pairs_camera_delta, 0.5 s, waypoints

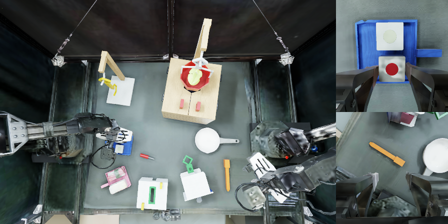R 292 226 635, -20 31 93, -53 -83 16, 42. L -228 128 852, -2 41 91, -99 -12 4, 37. Camera 881, -2 -17 -98

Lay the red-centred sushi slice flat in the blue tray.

R: position x=+1 y=+0 z=+1 rotation rx=+0.1 ry=+0.5 rz=-0.5 grip=-1 | L: position x=+0 y=+1 z=+0 rotation rx=-0.1 ry=+0.0 rz=+0.2 grip=+11
